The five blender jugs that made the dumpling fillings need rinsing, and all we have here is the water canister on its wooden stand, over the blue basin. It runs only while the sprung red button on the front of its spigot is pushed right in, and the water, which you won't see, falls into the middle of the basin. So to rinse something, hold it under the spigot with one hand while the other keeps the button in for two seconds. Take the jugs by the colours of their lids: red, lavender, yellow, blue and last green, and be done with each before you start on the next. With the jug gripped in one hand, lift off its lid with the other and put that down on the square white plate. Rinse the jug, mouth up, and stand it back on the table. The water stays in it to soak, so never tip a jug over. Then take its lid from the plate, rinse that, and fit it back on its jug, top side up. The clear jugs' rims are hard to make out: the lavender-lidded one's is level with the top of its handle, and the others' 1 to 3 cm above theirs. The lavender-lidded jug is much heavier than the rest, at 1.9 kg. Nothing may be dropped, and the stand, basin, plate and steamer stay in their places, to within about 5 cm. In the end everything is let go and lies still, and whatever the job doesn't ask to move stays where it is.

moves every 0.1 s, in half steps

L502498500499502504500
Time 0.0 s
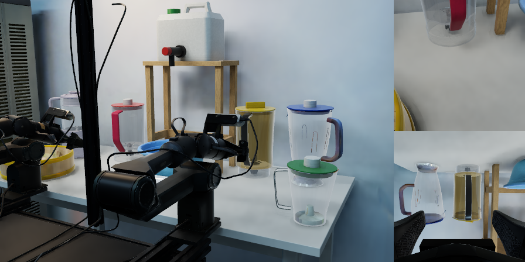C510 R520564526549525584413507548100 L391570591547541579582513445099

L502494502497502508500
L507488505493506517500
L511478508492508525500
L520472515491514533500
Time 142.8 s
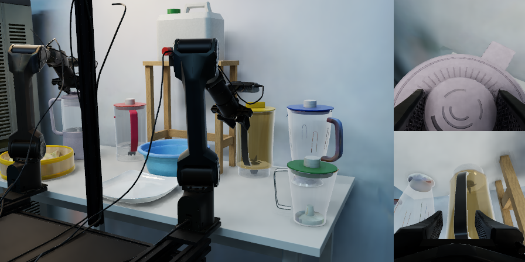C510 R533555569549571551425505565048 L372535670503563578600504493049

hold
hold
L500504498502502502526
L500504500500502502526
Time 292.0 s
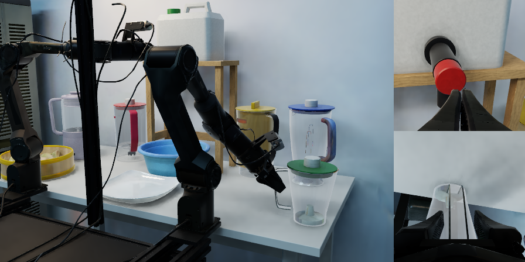C510 R554583502571570496503503600045 L468494590566503575575505434000

R501504496498502502460
R500502498500502502460
R500500498500500500470
R500500498500500500478
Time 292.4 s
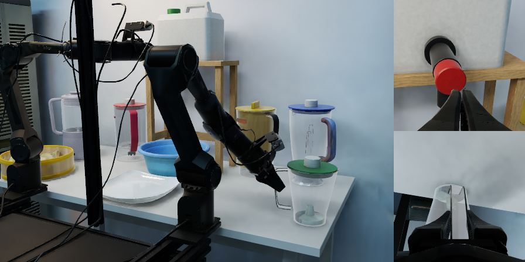C510 R554584501571570495504503600023 L468494590566503575575505434000

R500500500500500500478
R500500500500500500478
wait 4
R500490500
R500482500
R500466498498500498490
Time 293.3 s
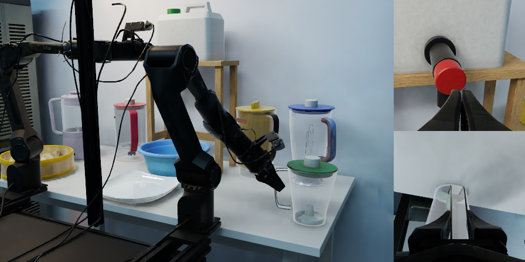C510 R553583501570571495503504600023 L468494590566503575575505434000

R500452498
R504448499499502494490
R508448499499502492490
R508460501499500492490
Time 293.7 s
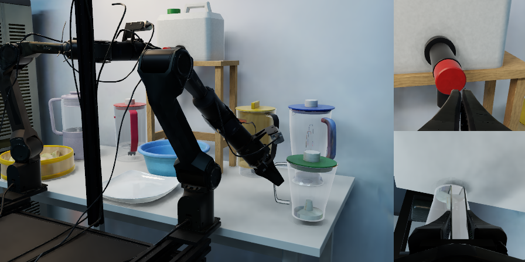C510 R553579500570571493505504600023 L468494590566503575575505434000

R508468503499498494490
R508476503499498494490
R508476503501498494490
R508476503501498492490
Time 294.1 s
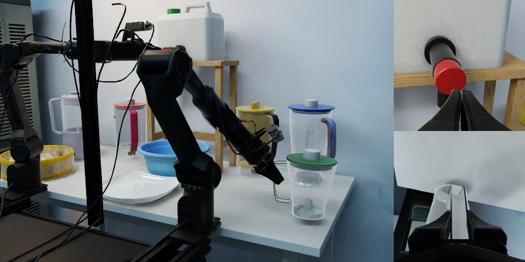C510 R552578500570571493505505600023 L468494590566503575575505434000

R508476503501498492490
R508482503501500494490
R506488503
R504494503
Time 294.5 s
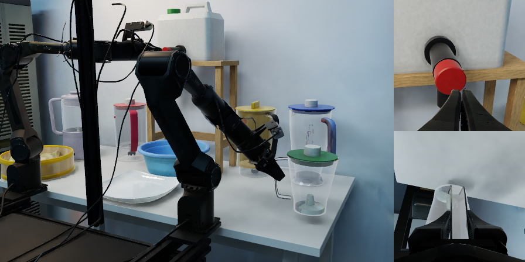C510 R553576501571570494505504600023 L468494590566503575575505434000

R502496502
hold
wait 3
R499498504500496500490
R496498510500492500490 L498498500
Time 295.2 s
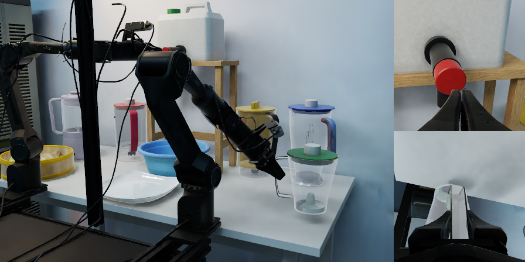C510 R553575501572569494504504600023 L468494590566503575575505434000

R488494522500484500490
R483492534500476500490
R474488547500466502490
R468486552500460502490
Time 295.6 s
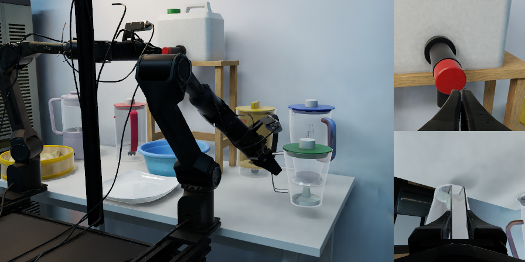C510 R551573506573569504490505599023 L468494590566503575575505434000

R460484559500454502490
R458484562502452502490
R454484564502452502490 L505502497502504500514
R449482567502450502490 L509504491502508500511
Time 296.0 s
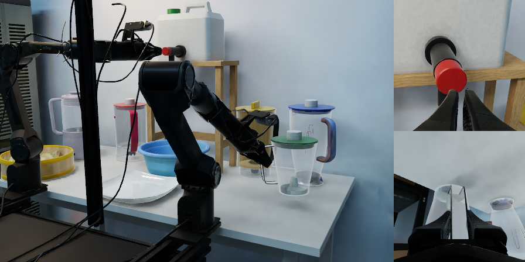C510 R544571515570569521465507593023 L468494590566503575575505434007

R445480566504450503490 L519512481504520499518
R443480566504448503490 L527516470506530499511
R439480565504448503490 L539522460506540501517
R437478567506448503490 L546526455506548503512
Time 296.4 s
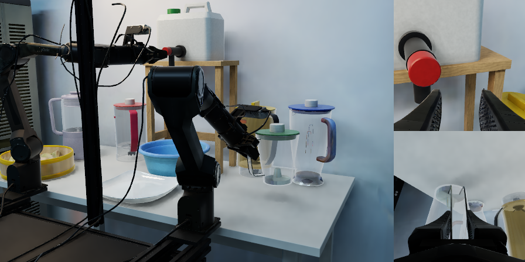C510 R537568522563569535444508583023 L471496587575501566566506425026

R431474566506448503490 L548530455505550507518
R429474566508446503490 L548534455502552511513
R423472565508446503490 L545538458499550516517
R421470565508446503490 L540542462495548521512
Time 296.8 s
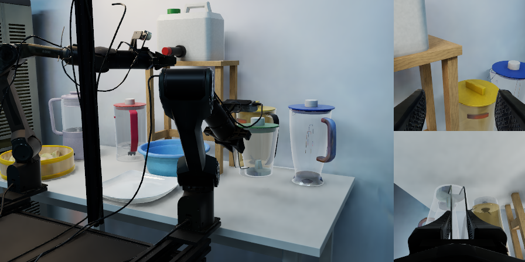C510 R525565531549570551422509562023 L480502579592506539539510408052

R415468562508446503490 L536546467488544526517
R413466561510446504490 L533546469483542528512
R410468559509446506490 L531546470485540530513
R406466558509446506490 L529548472485538532508
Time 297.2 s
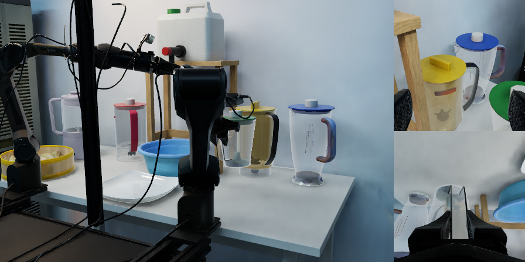C510 R513561537533571563408509538023 L485509574596522516515507401071

R430474544509462506490 L519536481490526525500
R428472543509464506490 L513536484494524527500
R420472544509460506490 L510538485497524532500
R433476540509468506490 L507530491498518526500
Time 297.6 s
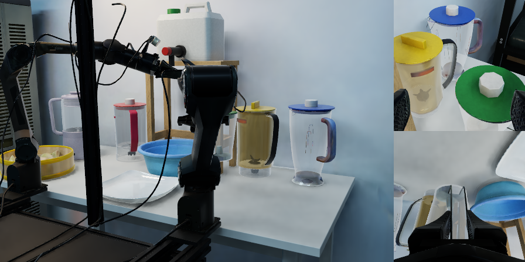C510 R503558541519571568402509519023 L487514570593537501499506400072

R431474540509468507490 L506534491500516526500
R431474538509470507490 L503532494500514526500
R431474538509468507490 L503530494502512527500
R444476532511476508490 L503526496501508520500
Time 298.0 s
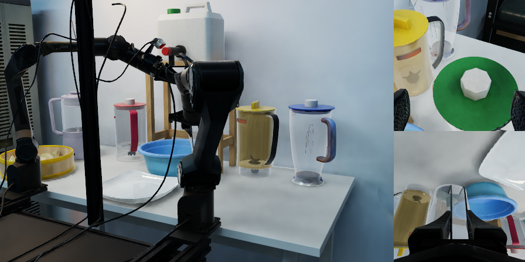C510 R495556544509571570400509504023 L487518569587549495490506401072

R451478529511480508490 L502522498501506518500
R455478527509484507490 L502520500499506516500
R455478527509484509490 L502518500500504514500
R459478528511486510490 L502516500500504512500
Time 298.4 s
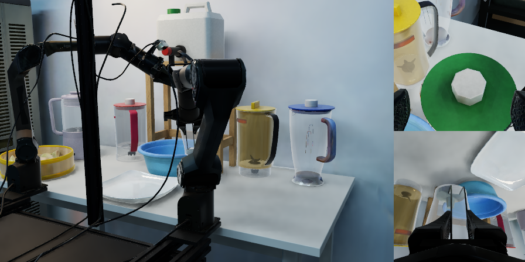C510 R490555545504571570400509496023 L486520568583556492486507401072

R462480524511486510490 L504516503500502512500
R468482523511490510490 L504512503498502510500
R468480525511490508490 L504512503498502510500
R466480525511490508490 L502512500498502510500
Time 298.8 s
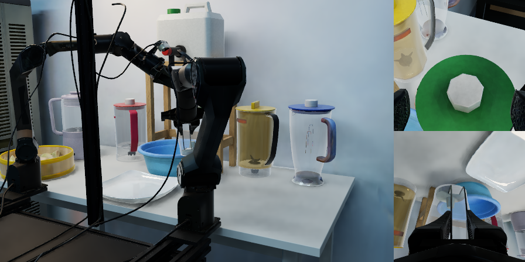C510 R488555545500572569401509491023 L486522567580559491483506402072

R466478525511490510490 L502512502499502508500
R472478524511492510490 L504510503499500506500
R476480523511494510490 L505508505
R480482521511496510490 L505506505
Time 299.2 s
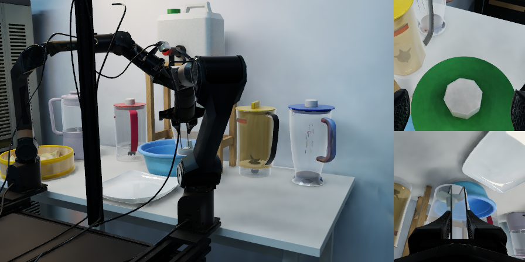C510 R486555546498573569401509488023 L485522567578561490482506402072

R482484522511498510490 L505506505
R482482522511498508490 L503506505
R482482522511498510490 L504506503
R485484518511500508490
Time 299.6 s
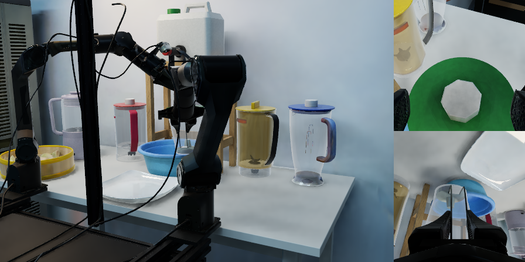C510 R485554547496571570401508487023 L486523568578562490483506402072

R490488513509500507490
R495494507505500505490
hold
hold
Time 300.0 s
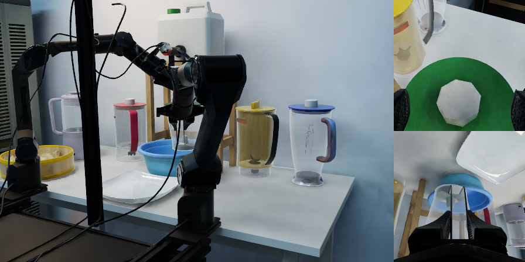C510 R483552549494568573401505487023 L486523568578562490483506402072

R502504498
R502504498
R502502498
R502504498
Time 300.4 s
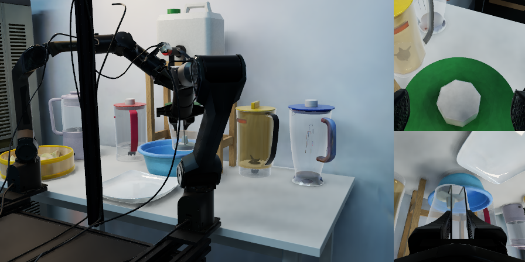C510 R483552549494568573401505487023 L486523568578562490483506402072

R500502498
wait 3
L502504500
L506512499
L512526498
L520538499
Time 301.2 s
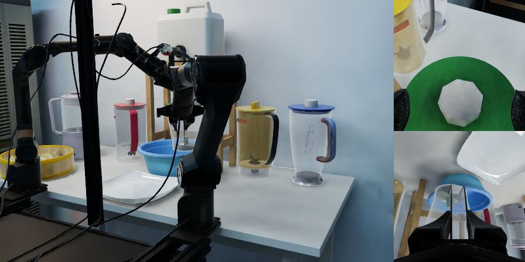C510 R483552549494569572401505487023 L487525568578562491484505402073

L525546498
L527546494
L523536494
L519524493
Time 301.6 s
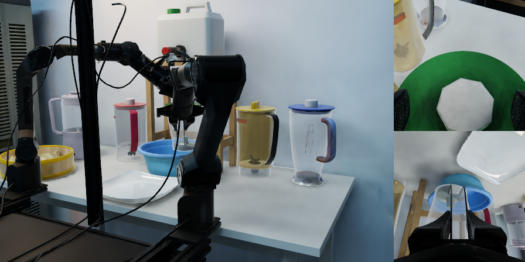C510 R483552549494569572401505487023 L490532568577563491483506402073

L511514494500500500491
L507508495500500500491
L505504495500500500495
L503502496
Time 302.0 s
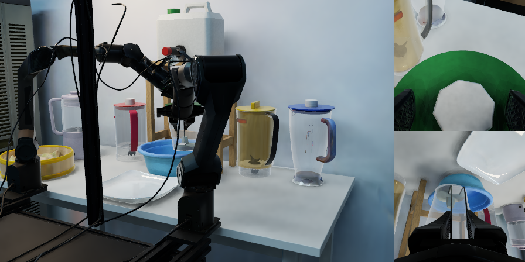C510 R483552549494569573401505487023 L491533568577563490483506402064

hold
hold
L502500498500500498489
L502500500500500498489
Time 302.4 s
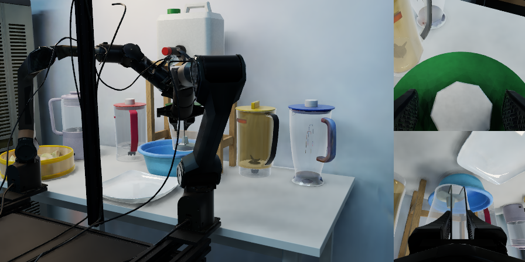C510 R483552549494569573401505487023 L491533567577563490483506402057

L500500500500500500494
L500502500
hold
hold
L500502500500500500460
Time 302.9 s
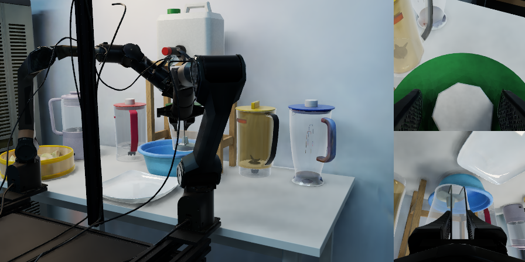C510 R483552549494569572401505487023 L491533567577563491483506402047

L500502500500500500460
L500502500500500500460
L500502500498500500460
L500502500498500500460
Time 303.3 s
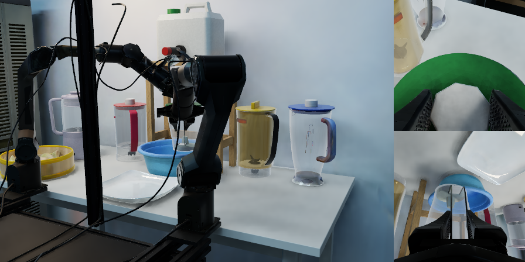C510 R483552549494569572401505487023 L492533567577563490483506402040

hold
hold
L500488502
L500474500
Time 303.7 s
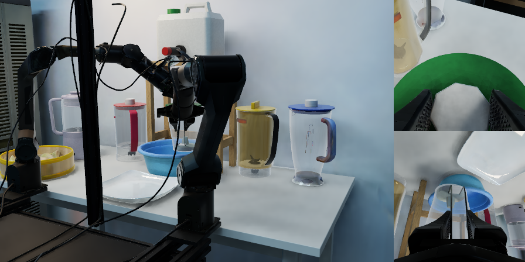C510 R483553549494569572401505487023 L492533567577563490483505402040

L500456500
L498438498
L485438506
L472448514502498498490
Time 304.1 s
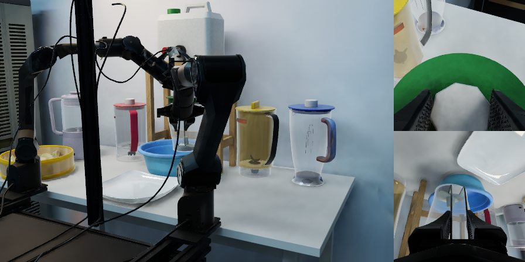C510 R483553549495569572401505487023 L491527567577563489483505402040

L448458520502496500490
L430456523502492498490
L414460521503490496490
L406470516500486498490
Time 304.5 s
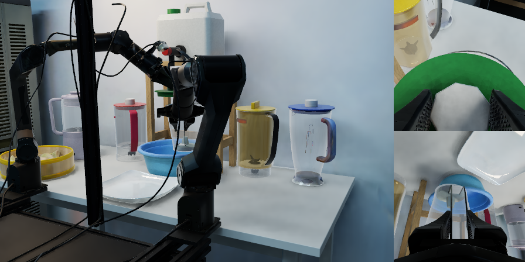C510 R483553549495569572401505487023 L481522571577563493487505401040

L407476512500486498490
L408488506500484498490
L407500502500482498490
L409510502502480498490
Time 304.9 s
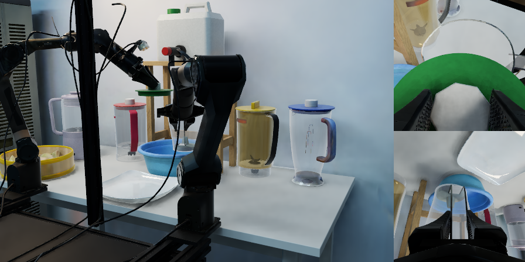C510 R483553549495569572401505487023 L465522571577564499495504400040

L437502504503484496490
L451516502503484496490
L456532497503482496490
L450548496502480498490
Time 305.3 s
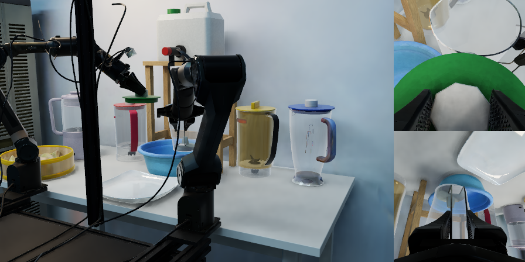C510 R483553549495569572401505487023 L456529571576565506504505400040

L464532496502486498490
L479536495503486494490
L487546492503486492490
L489562490502482490490
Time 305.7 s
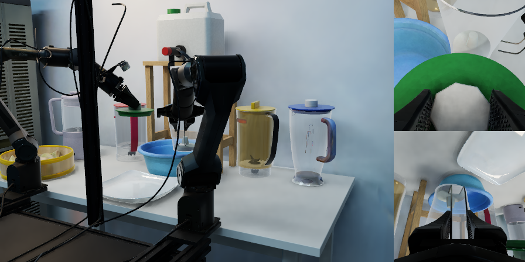C510 R483553549494569572401505487023 L451539569575566512512505401040

L493540495501486492490
L501538494502492490490
L510542489504496490490
L513556484504498490490
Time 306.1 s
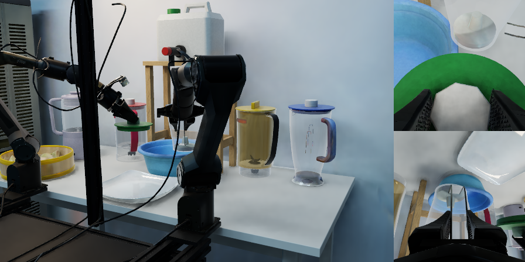C510 R483553549494569572401505487023 L450550567575565515516504401040

L512540490504498490490
L512544486501502492490
L515552480501506492490
L518566476501508494490
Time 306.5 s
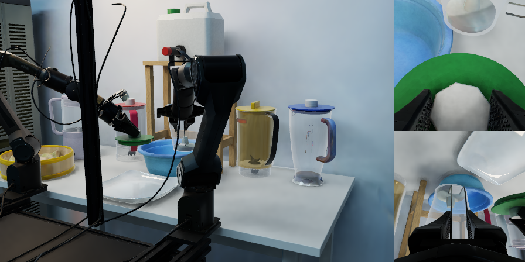C510 R483553549494569572401505487023 L451561564576564515516504401040

L515546482501508494490
L514546478501510494490
L514552474501514492490
L513564468501518494490
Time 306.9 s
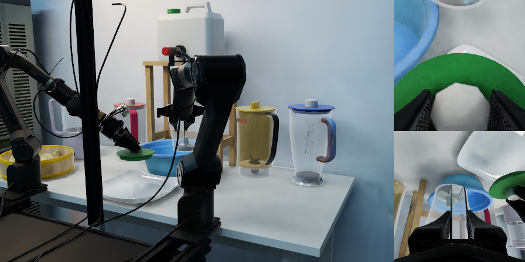C510 R483553549494569572401505487023 L452572561576564511510505401040

L510546473501514494490
L509544471501520494490
L509546469501522494490
L507542471499522494490
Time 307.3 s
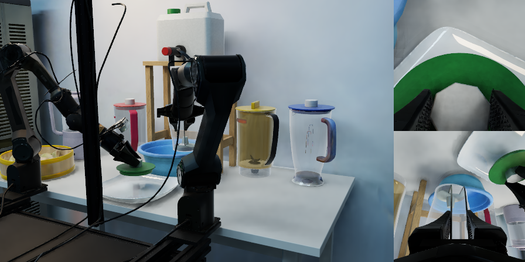C510 R483553549494569572401505487023 L452582556577564503500505400040

L506540475499520494490
L505534483499516494490
L506522487499512496490
L506518491501508496490
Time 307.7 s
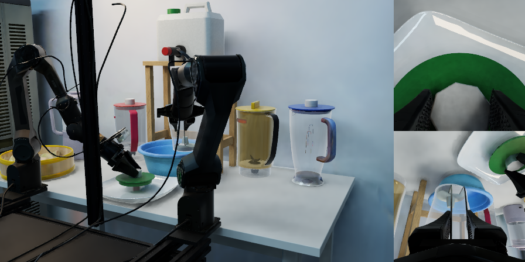C510 R483553549494569572401505487023 L452589554577563497493504400040

L505516495501506496490
L505516497501504496490
L504514499
L506508501
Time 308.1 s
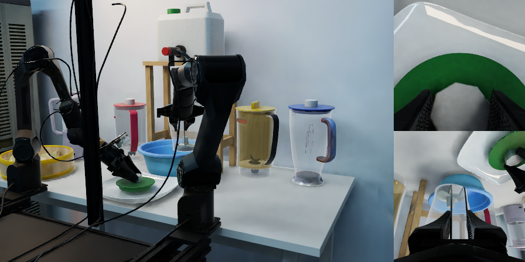C510 R483553549494569572401505487023 L452592553577563495490504401040

L506508501
L506508501
L504510501
L504506501
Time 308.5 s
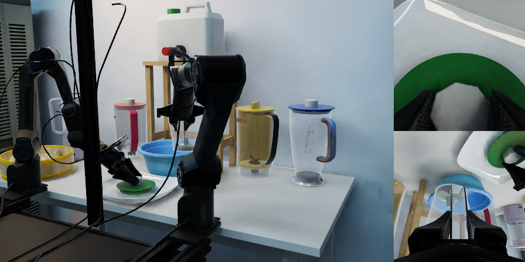C510 R483553549494569572401505487023 L453594553578563495490504401040

hold
hold
hold
hold
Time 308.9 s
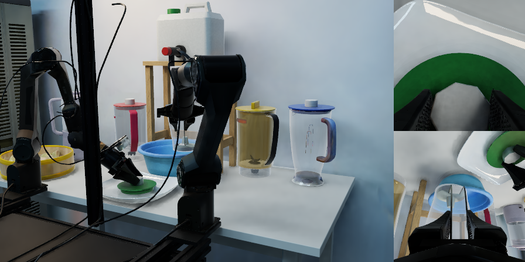C510 R483553549494569572401505487023 L453594553579562495490504401040

R496500512 L498502500500500500526
R492500523 L498502500500500500526
R487498546498498500490 L498504500500500500522
R480500564
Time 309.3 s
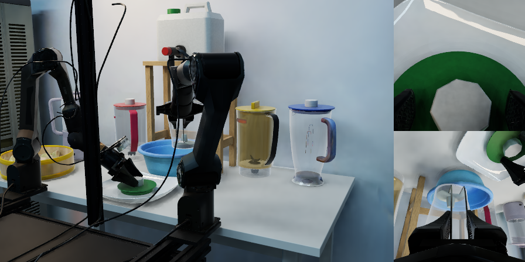C510 R482551553494568573401505487023 L453595553578562495490504401064

R475500579 L500490500
R474506585498496500490 L496482501
R478504577 L494480501
R478504577500496500490 L490476500
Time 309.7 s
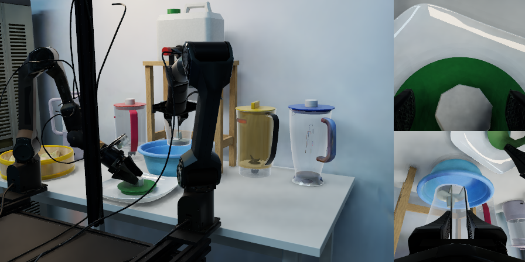C510 R478551566493569572401505485023 L453592554579561496491504400065

R479508580 L486472498
R482508574498496500490 L486472498
R483510570 L486452502502500498486
R483512568498496500490 L485432504505498493486
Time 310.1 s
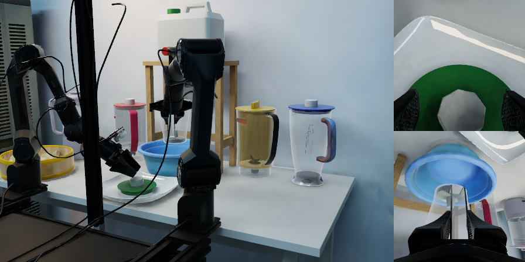C510 R474552578491569572402505483023 L451585554580560496491505400055

R490510549 L487446504505498493493
R494508536 L493442509508496487489
R496508526 L496430512511494480489
R497508522 L498426512512492476494
